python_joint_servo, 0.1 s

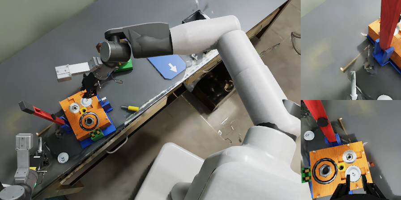R joints 74 47 -83 -83 67 47 16, 559 -125 138, 37 43 -82, 73 -68 -2, 24. L joints -80 40 107 -72 -61 22 -19, 596 147 69, 45 -41 -79, -83 -52 -21, 15. Camera 193 22 965, 16 -28 -95, -87 -49 0
right.servo_j([1.292, 0.812, -1.448, -1.441, 1.172, 0.825, 0.282])
right.gripper.move(0.024)
left.servo_j([-1.396, 0.690, 1.866, -1.256, -1.057, 0.384, -0.334])
left.gripper.move(0.015)

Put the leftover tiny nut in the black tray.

right.servo_j([1.130, 1.063, -1.305, -1.690, 1.318, 0.805, 0.076])
right.gripper.move(0.023)
left.servo_j([-1.253, 0.838, 1.851, -1.430, -0.873, 0.102, -0.110])
left.gripper.move(0.000)
